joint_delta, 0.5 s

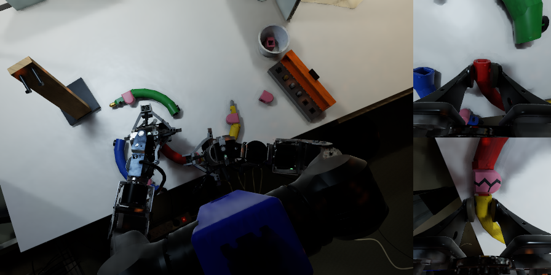R joints 12 20 -60 89 13 18 -59, 164 -20 20, 8 25 -96, 97 -25 2, 31. L joints -19 -12 38 70 -25 15 61, 305 93 19, 25 -7 -96, -25 -97 0, 30. Camera 93 12 919, 14 -6 -99, -41 -91 0

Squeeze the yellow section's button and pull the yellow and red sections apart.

R492529501514503505513469 L500500501500501499501470
